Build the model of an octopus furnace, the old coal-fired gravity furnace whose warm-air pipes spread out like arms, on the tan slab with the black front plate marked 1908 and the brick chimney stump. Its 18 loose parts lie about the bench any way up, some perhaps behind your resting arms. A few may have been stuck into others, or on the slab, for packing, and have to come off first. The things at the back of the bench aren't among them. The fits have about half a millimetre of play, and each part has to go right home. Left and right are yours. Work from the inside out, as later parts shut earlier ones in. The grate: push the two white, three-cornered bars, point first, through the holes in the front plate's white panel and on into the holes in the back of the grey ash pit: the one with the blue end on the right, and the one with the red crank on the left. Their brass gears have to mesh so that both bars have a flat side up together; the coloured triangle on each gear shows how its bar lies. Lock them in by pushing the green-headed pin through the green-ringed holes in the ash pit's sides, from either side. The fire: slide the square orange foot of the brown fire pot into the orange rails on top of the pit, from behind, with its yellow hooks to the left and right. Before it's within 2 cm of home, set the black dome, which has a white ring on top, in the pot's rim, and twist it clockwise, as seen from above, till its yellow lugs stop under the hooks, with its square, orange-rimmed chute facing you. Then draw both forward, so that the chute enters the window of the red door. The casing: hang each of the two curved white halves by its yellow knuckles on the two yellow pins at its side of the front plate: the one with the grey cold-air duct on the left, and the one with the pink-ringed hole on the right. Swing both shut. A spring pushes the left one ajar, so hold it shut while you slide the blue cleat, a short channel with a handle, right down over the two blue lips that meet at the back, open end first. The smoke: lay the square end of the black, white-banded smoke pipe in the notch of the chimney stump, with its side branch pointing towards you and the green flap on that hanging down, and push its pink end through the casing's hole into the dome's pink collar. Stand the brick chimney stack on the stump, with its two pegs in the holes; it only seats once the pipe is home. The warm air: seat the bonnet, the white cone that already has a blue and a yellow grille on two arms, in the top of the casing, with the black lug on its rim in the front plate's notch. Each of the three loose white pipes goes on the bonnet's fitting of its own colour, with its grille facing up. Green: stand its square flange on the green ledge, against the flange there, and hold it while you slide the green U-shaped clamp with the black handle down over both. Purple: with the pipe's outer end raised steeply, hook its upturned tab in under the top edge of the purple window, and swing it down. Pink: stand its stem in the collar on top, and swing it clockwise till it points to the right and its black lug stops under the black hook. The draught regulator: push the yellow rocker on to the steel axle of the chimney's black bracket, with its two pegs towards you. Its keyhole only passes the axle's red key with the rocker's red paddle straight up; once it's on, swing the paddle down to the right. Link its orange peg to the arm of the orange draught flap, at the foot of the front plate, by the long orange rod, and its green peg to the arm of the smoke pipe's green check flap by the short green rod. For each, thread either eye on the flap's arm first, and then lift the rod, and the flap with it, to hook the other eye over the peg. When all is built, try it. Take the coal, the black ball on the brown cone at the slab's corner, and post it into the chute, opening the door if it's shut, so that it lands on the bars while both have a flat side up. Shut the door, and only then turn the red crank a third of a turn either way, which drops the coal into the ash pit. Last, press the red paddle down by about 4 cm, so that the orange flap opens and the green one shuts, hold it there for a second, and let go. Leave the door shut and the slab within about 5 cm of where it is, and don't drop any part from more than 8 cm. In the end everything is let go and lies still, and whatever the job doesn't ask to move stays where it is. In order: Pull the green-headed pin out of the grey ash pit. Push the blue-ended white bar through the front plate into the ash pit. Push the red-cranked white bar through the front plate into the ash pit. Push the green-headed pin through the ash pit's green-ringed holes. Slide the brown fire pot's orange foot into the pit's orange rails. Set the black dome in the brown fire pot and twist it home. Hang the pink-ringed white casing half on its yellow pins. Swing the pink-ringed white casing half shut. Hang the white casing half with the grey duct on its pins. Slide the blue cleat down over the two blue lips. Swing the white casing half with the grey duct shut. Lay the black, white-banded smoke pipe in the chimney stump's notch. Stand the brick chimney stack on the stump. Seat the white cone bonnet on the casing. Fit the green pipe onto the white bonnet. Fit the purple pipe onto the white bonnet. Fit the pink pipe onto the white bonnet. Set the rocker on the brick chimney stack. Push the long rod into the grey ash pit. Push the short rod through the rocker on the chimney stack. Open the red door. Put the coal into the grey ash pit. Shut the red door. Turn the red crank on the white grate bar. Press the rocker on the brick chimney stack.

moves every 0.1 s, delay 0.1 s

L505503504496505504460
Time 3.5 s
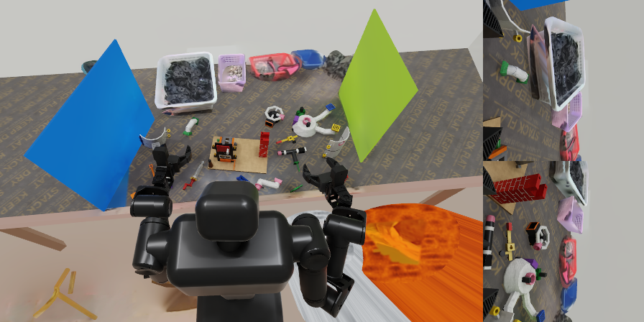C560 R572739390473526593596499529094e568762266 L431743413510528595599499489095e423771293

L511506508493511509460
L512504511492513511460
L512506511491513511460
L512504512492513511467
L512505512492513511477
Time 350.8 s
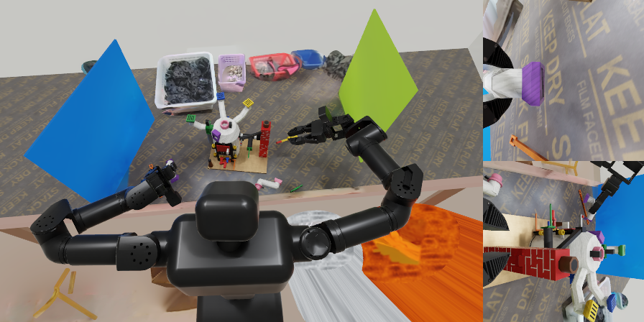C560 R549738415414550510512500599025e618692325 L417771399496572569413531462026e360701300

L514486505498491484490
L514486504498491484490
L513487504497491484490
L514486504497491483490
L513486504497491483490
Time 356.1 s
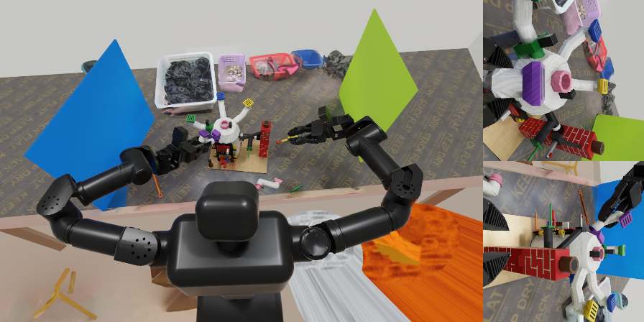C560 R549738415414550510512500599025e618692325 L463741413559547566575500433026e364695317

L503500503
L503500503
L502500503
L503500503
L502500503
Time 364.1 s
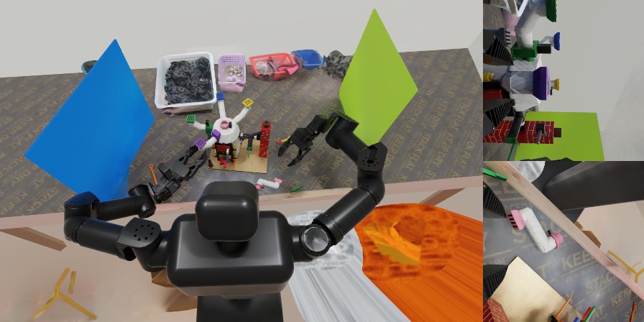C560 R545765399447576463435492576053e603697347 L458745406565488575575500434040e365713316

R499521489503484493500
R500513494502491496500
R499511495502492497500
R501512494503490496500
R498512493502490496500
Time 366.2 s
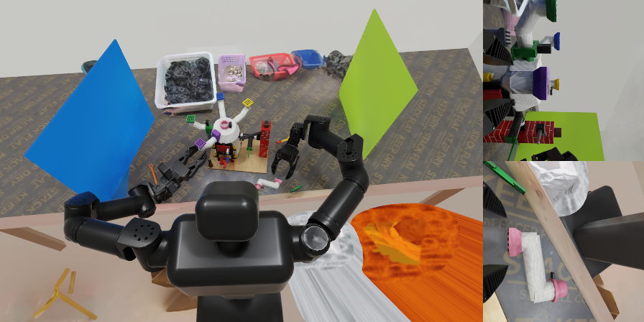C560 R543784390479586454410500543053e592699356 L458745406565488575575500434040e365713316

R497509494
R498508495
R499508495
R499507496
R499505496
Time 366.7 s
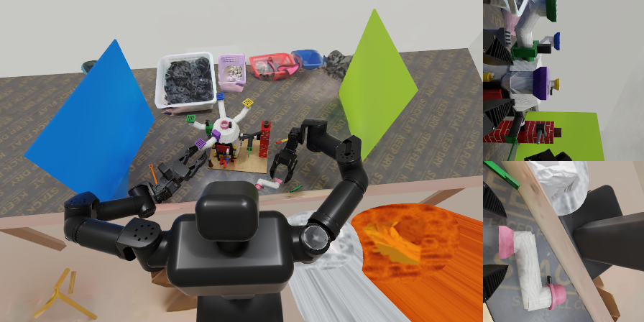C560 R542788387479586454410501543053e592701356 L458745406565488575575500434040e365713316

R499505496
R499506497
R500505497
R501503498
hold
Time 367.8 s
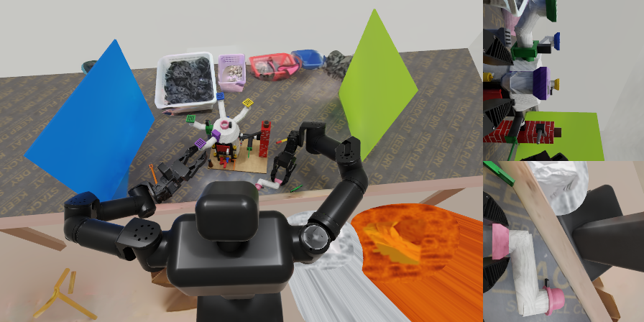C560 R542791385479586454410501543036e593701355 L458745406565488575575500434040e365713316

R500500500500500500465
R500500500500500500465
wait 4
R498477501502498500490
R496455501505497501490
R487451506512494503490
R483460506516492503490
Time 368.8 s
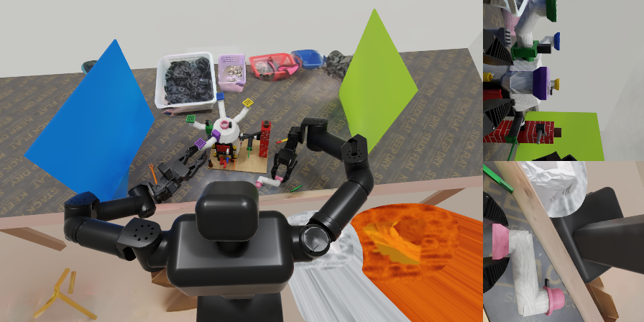C560 R540779386480589460408497539036e596695352 L458745406565488575575500434040e365713316

R480463504517490503490
R481463505517490504490
R481463505516491504490
R482463506517491503490
R481463506517491503490
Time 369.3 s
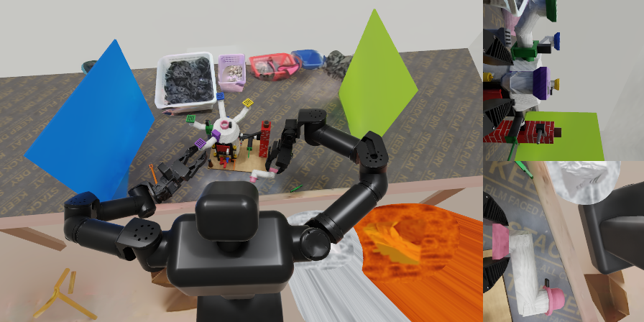C560 R533763389481597482404485522036e602685347 L458745406565488575575500434040e365713316

R481463505517491503490
R481464505517490503490
R481463505517490503490
R481464507517491503490
R481465509517491503490
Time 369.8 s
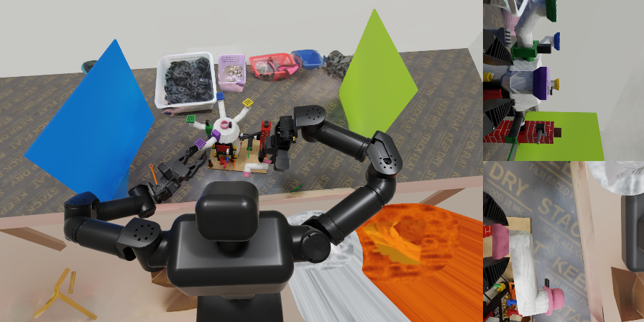C560 R524746392478597508402478500036e604678343 L458745406565488575575500434040e365713316

R481468515517491503490
R481470521517491503490
R482476525515491503490
R483480528514492503490
R487485523511495502490
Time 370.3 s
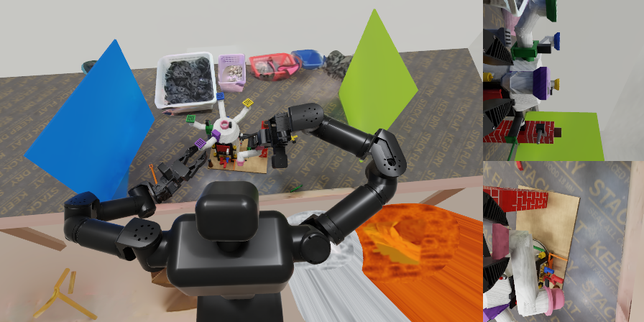C560 R515732403471590532405477478036e602674343 L458745406565488575575500434040e365713316

R487486522510495501490
R485485527512493502490
R487486524510494502490
R487486523510495502490e492494505
R485484528512494502490
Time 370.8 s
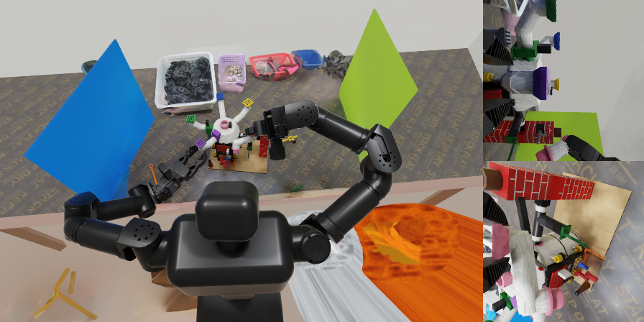C560 R509725415464581546409480464036e599672346 L458745406565488575575500434040e365713316

R488486524510495501490
R487486524510495502490
R485484527512493502490
R487486523510495502490
R487486523511495502490
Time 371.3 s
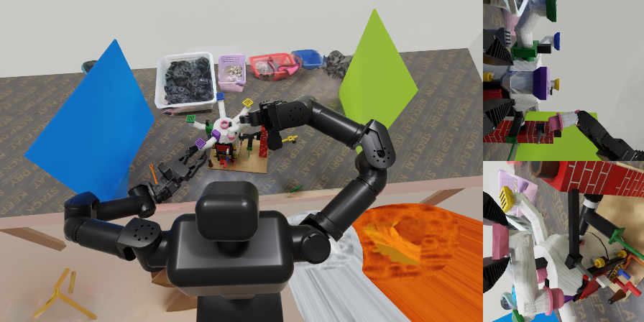C560 R502718429457570557414487451036e595671349 L458745406565488575575500434040e365713316

R485485527512493502490
R487487523510495502490
R488488521509496502490
R488490519509495502490
R490492517508496502490
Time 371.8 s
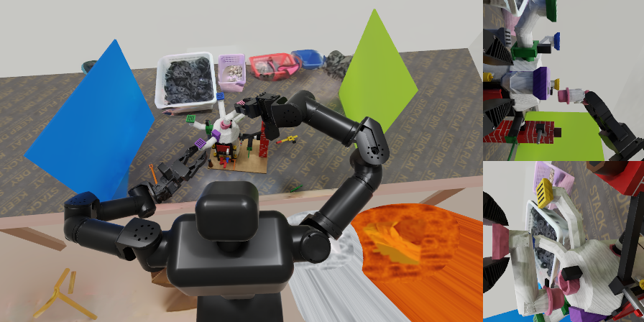C560 R496712441449557565419495441036e592672352 L458745406565488575575500434040e365713316

R492494514506497501490
R494495509504498501490e495497502
R497501505
R499506502
R498508500
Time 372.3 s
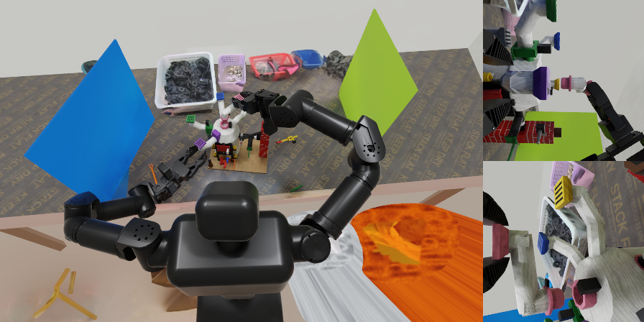C560 R494710446446551567422499438036e591672353 L458745406565488575575500434040e365713316

R498507500
R499506500
R499506500
R499507501
R499505501
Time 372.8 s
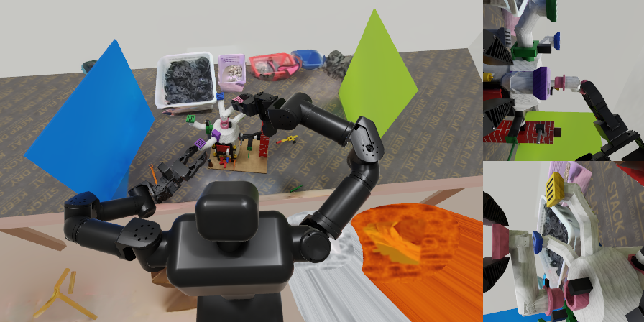C560 R493714446446551567422499437036e591674353 L458745406565488575575500434040e365713316

hold
hold
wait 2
R498500500502499498490
R496500499503499496490
R496500498502500497490
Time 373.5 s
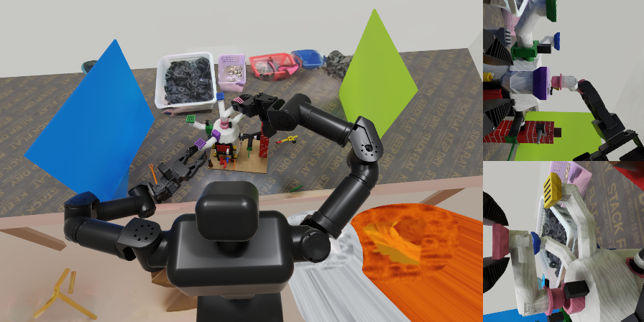C560 R493715446446551567422501437036e590674354 L458745406565488575575500434040e365713316

R498499499
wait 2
R500501500
R500502500499500500490
R500504500
R500504500
R500505500
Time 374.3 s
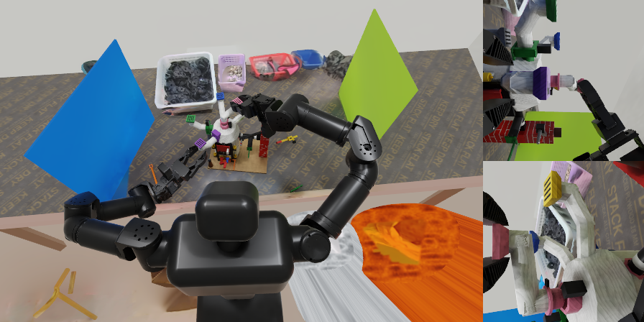C560 R493715446447551568422503437036e590674354 L458745406565488575575500434040e365713316

R500504500
R500504499
R500504499
R500505500
R501507500
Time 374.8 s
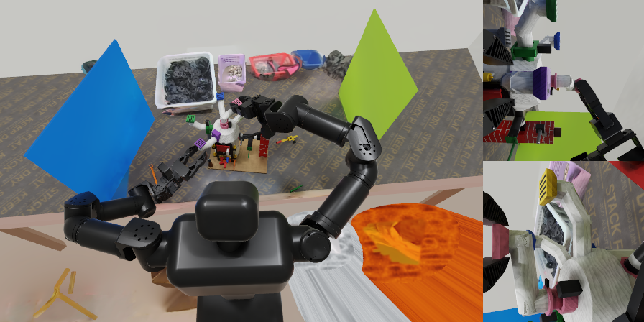C560 R492717446447551568422503437036e590675354 L458745406565488575575500434040e365713316

R501507500
R501509499
R500508499
R500506499
R500504499
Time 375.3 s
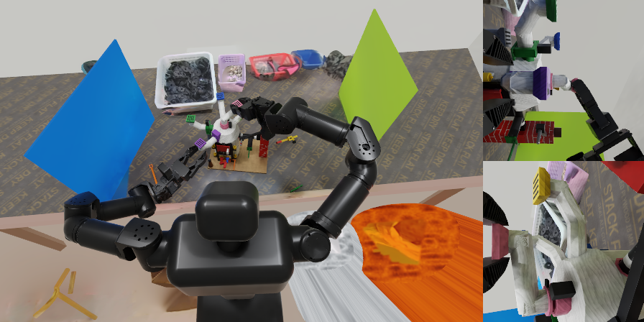C560 R492719446447551568422503437036e590676355 L458745406565488575575500434040e365713316

R500504499
R500504499
R501503499
hold
hold
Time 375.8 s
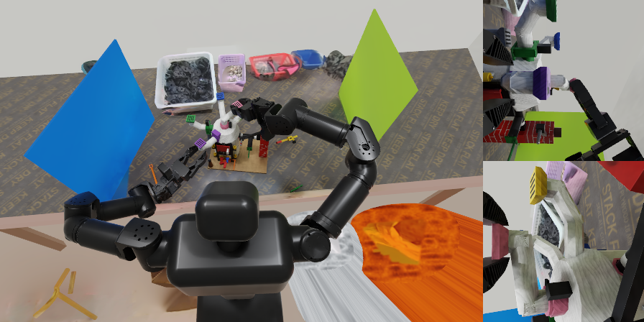C560 R492720446447551568422503437036e590676355 L458745406565488575575500434040e365713316

hold
R502501498499504500507
R504501496499508500500
R503501495500508500500
R503501495500508500500
R503501495500508500500
R503501495500507500500
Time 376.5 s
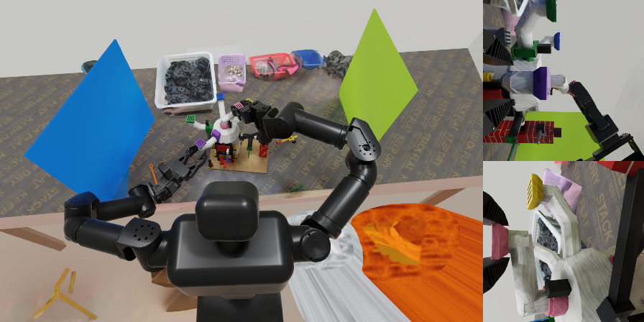C560 R494720445457551574414503448036e590676355 L458745406565488575575500434040e365713316

R503501495499508500500
R503501494499509500500
R502500495500508500500
R501501495500508500500
R501501494500508500500
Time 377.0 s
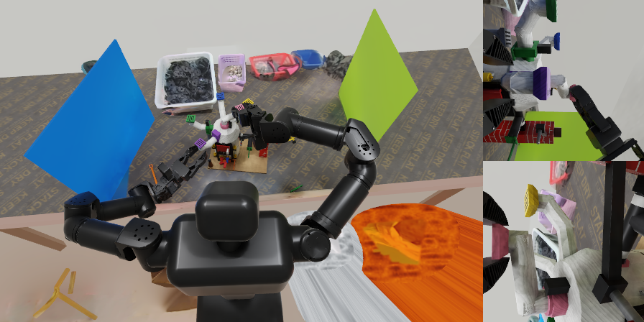C560 R496720442469552580407503462036e589677355 L458745406565488575575500434040e365713316

R501500494500507500500
R501501494500508500500
R501501494500509500500
R501501494499508500500
R500501494499507500500
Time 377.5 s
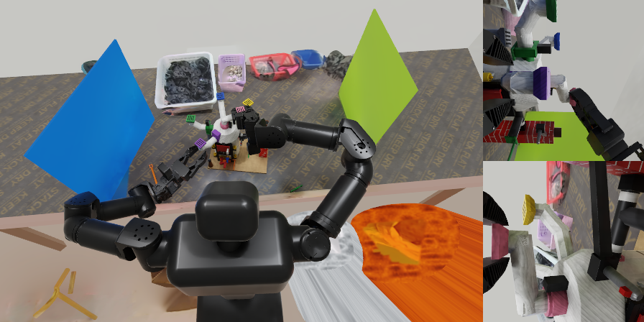C560 R497720440482551584403503477036e587678357 L458745406565488575575500434040e365713316

R500501494500508500500
R500501494500508500500
R500501494500508500500e490496504
R500500493499508500500e489496504
R499500494500507499500
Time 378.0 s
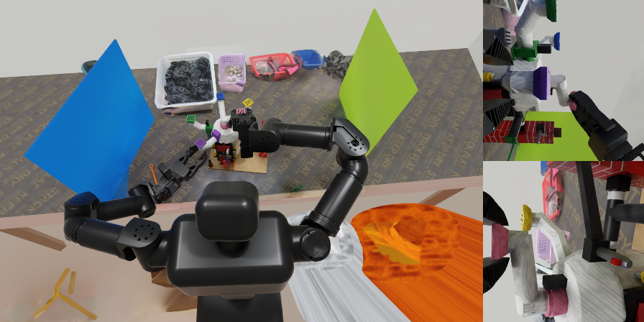C560 R498720437495551586400503492036e583677359 L458745406565488575575500434040e365713316

R499500494500508500500
R499501493500509500500
R499501494499508500500
R498501494499507500500
R499501494500508500500
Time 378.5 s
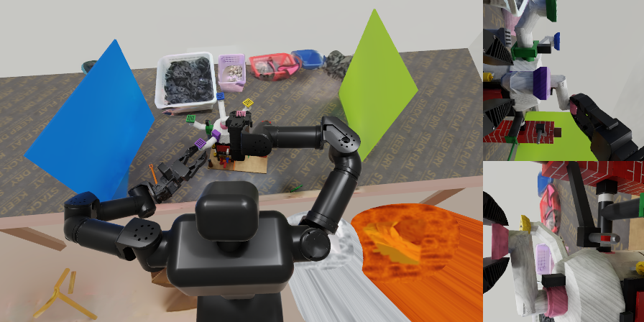C560 R499720434508552585400503507036e577677362 L458745406565488575575500434040e365713316

R498501494500508500500
R498501497500504500500e490491501
R498501499e496491499
R498500499
R498500499
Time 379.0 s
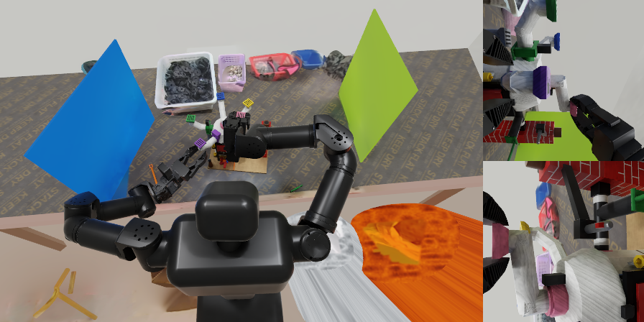C560 R499720433515551585401503516036e573675363 L458745406565488575575500434040e365713316

R498501499
R498501499
R498501499
hold
R499501499499499500516
R499501499499499500516
R499500500500500500513
R501499500500501500505
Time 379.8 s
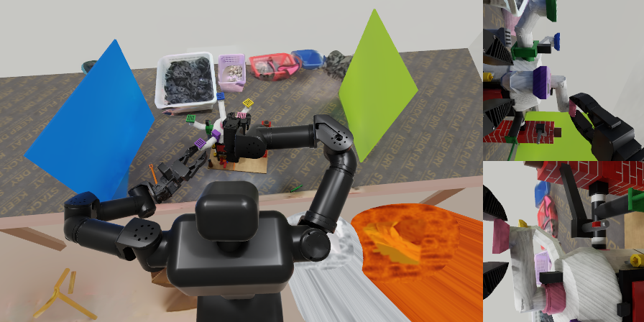C560 R498721432515552584401503515048e573675363 L458745406565488575575500434040e365713316

hold
hold
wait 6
R499496495
R498493489
R497491486
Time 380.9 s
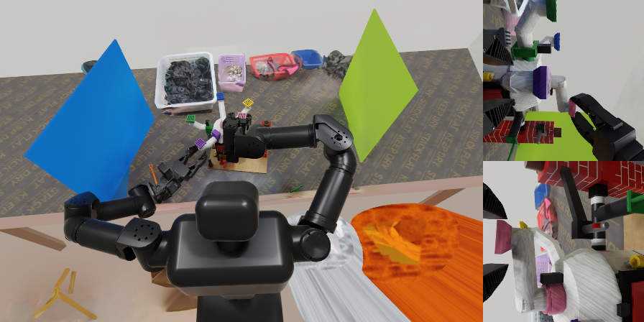C560 R498720431516552584401504516051e573675363 L458745406565488575575500434040e365713316

R497491485e499483495
R497491485e498479494
R496490486
R505504482500492495477
R513516478498486491477
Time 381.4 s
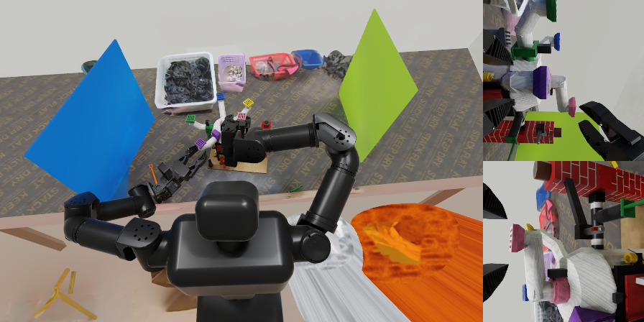C560 R498716424514552584401504514049e574669360 L458745406565488575575500434040e365713316

R512514486498491493482e516488488
R511513486499490493493e514486487
R516516481499486490500
R513513486499491493500
R511513486499491493500
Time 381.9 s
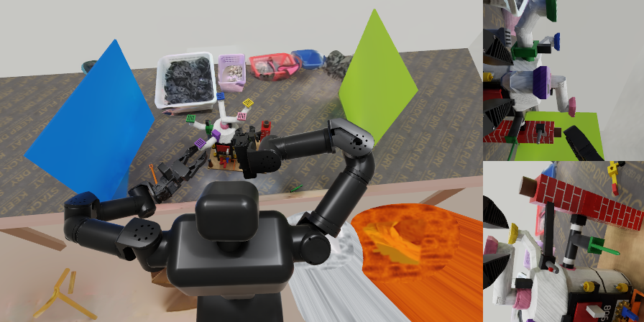C560 R504724415505554584402518494029e584665354 L458745406565488575575500434040e365713316

R514518481498486491500
R512514486498491494500
R512513485499491493500
R515517480498486490500
R512514486498490493500
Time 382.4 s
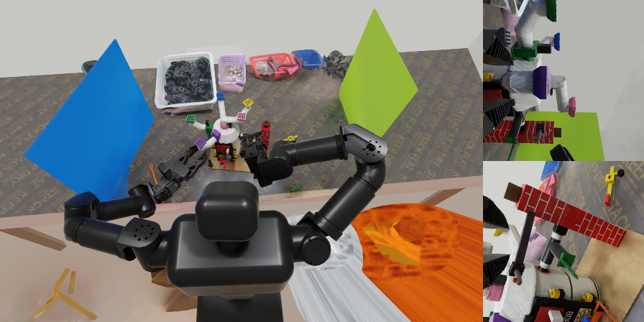C560 R510731407496556583408531474029e592666349 L458745406565488575575500434040e365713316

R512512487499491494500
R515518480498486491500
R512514485498491493500
R512513486499491493500
R516518481498486491500
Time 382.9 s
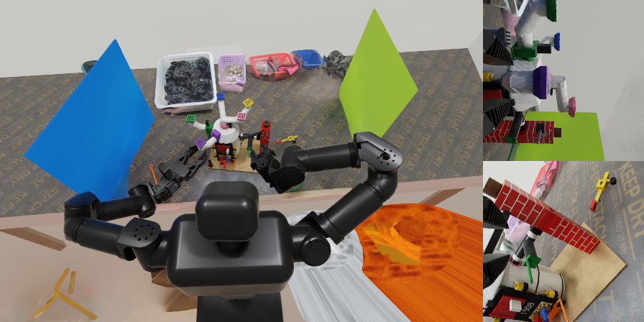C560 R516738400488560579419541457029e600667342 L458745406565488575575500434040e365713316

R520523483497484489500
R519521490497484489500
R518521502497485489500
R518521512498485489500
R518520521498486490500
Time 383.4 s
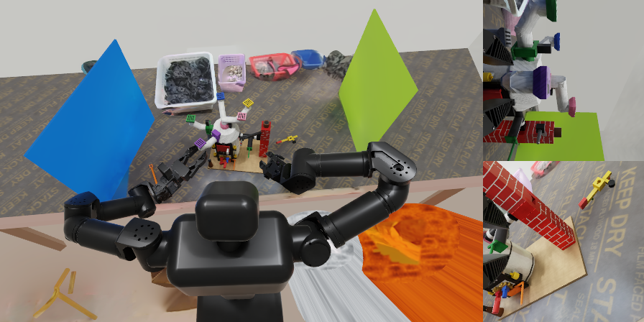C560 R525749396478567571445551434029e608670334 L458745406565488575575500434040e365713316

R517520525498488490500
R513515520498492493500e498499502
R512516519498491493500
R513517525498488491500
R512514520498491493500
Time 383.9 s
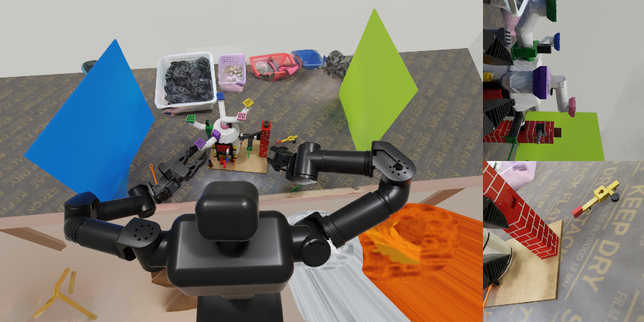C560 R532757407474573563468555423029e608672334 L458745406565488575575500434040e365713316

R512515519498491493500
R513519523498488491500
R512516520498491493500
R513516519498491493500
R514518524498488491500
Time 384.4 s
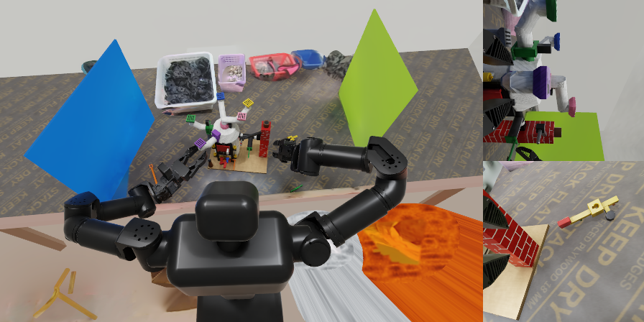C560 R537764418473578556491555417029e606672337 L458745406565488575575500434040e365713316

R513517519498492492500
R513516519498492493500
R511516520498489492500
R514516521499491492500
R508510511499495496500
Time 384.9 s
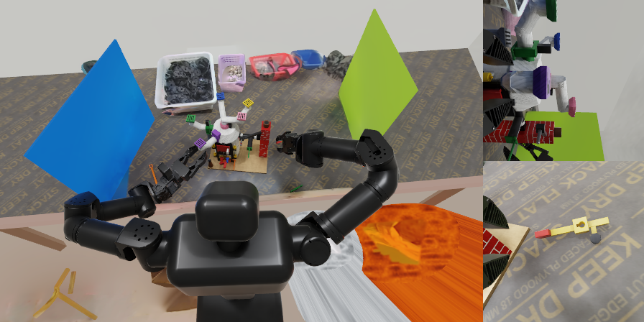C560 R543771429474584548513553416029e601672343 L458745406565488575575500434040e365713316

R507509508499496497500
R506508509499495496500
R506509509499495496500
R505507508499496497500
R505507506499497497500
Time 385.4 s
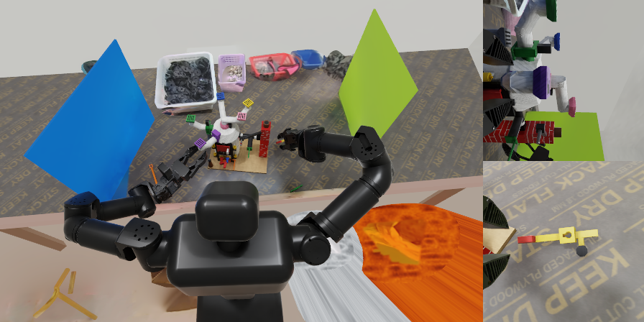C560 R546775434475586545523550417029e598673347 L458745406565488575575500434040e365713316

R504505505499497497500
R503505504499497498500
R503505504500498498500
R503505503500498497500
R502504502499497498500
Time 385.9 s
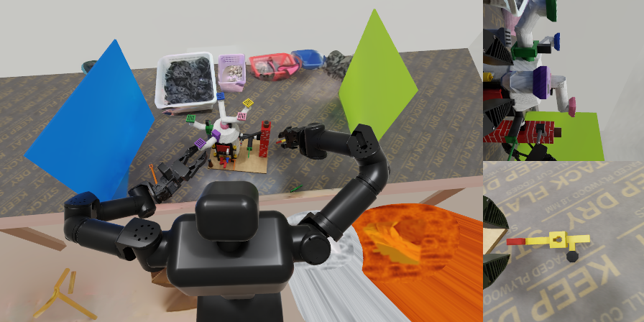C560 R548777436476587543529549418029e597674349 L458745406565488575575500434040e365713316

R501503501
R502503500
R500502499
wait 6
R497509504
R495516506500499498500
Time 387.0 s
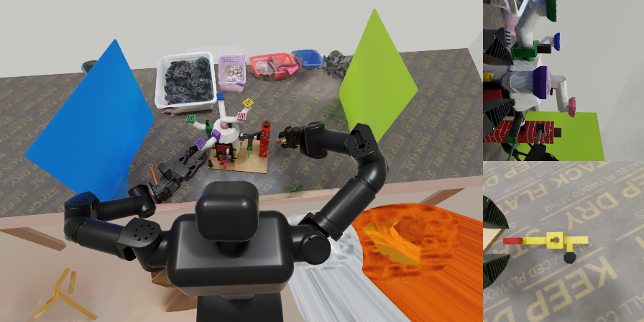C560 R549778437476588542531548418029e596675350 L458745406565488575575500434040e365713316

R494517506
R495511506
R497509505
R497508505
R497507504
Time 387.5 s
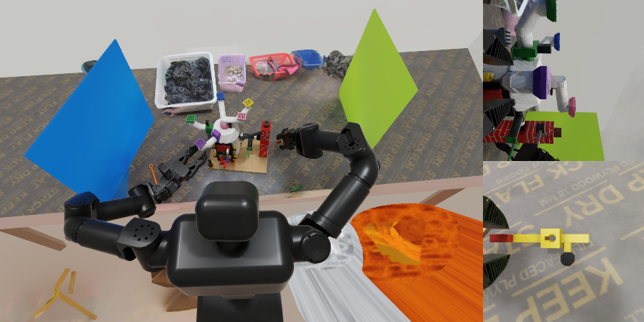C560 R547785439478588541533547418029e592678354 L458745406565488575575500434040e365713316

R497505504
R497504503
R497504503
R497505503
R497504503
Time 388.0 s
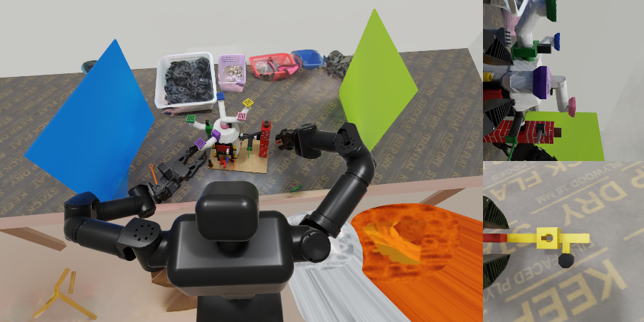C560 R546788441478588541533547418029e590680356 L458745406565488575575500434040e365713316

R498502502
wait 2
R499498501
R499498501
hold
R500499500500500500471
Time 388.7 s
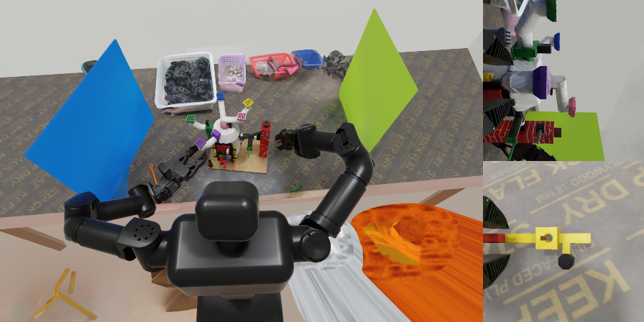C560 R546789441477588541532547418029e589681356 L458745406565488575575500434040e365713316

R500499500500500500471
R500499500500500500481
R500501499499500500491
R500501499499500500491
R501501500500500500491
